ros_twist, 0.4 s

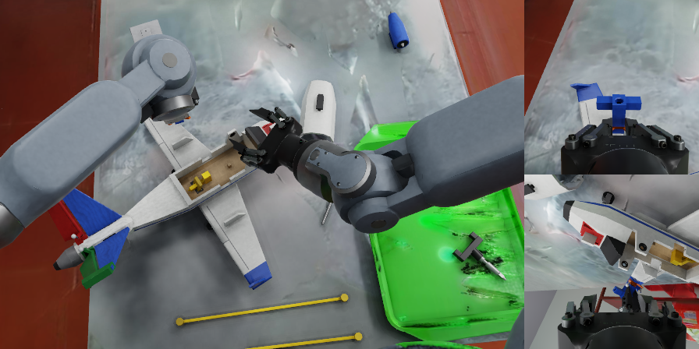R 507 -86 178, 80 30 -52, -49 82 -29, 58. L 626 8 109, 38 -4 -92, -5 -100 3, 18. Camera 113 41 900, 38 -16 -91, -38 -92 0

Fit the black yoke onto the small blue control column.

right_twist: {linear: {x: -0.163, y: -0.246, z: 0.008}, angular: {x: -0.66, y: 0.66, z: 0.47}}
right_gripper: {position: 0.059}
left_twist: {linear: {x: 0.000, y: 0.000, z: 0.000}, angular: {x: 0.00, y: 0.00, z: 0.00}}
left_gripper: {position: 0.000}
